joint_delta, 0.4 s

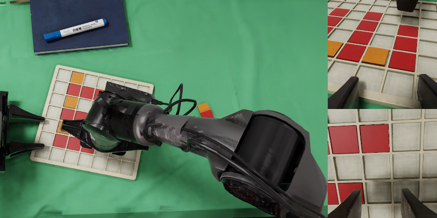R joints 59 117 -69 -6 44 77, 201 10 40, 6 4 -100, -24 -97 -5, 35. L joints 13 138 -37 98 -69 8, 229 147 16, 3 -94 -34, -100 -4 2, 50. Camera 2 -6 865, 31 -12 -94, -4 -99 11

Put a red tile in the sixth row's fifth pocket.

R411322759358418535499 L502509494490567504501
